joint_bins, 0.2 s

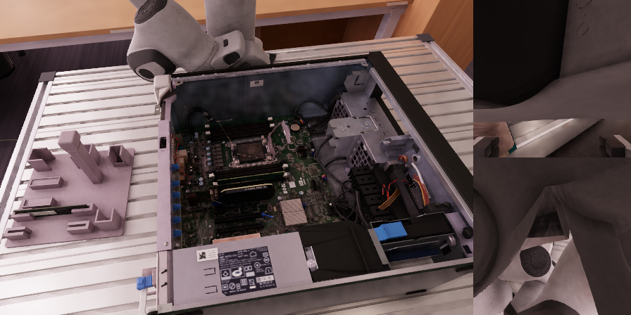R joints -50 38 5 -165 -143 196 -59, 83 62 26, -25 56 -79, -28 74 62, 78. Camera 595 219 510, -55 -20 -81, -32 95 -1

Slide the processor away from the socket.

126 131 131 126 129 124 127 255
